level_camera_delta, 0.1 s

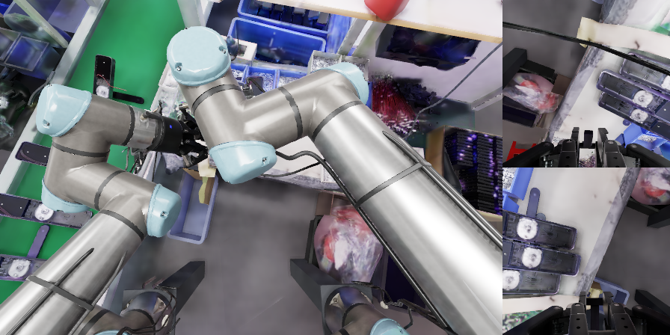R -58 531 196, 0 100 0, 19 0 -98, 24. L -92 531 190, 60 79 12, -19 0 98, 26. Camera 746, 2 97 24, 100 -2 0

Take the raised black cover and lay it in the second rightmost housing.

R500500500500500500476 L500500500500500500498
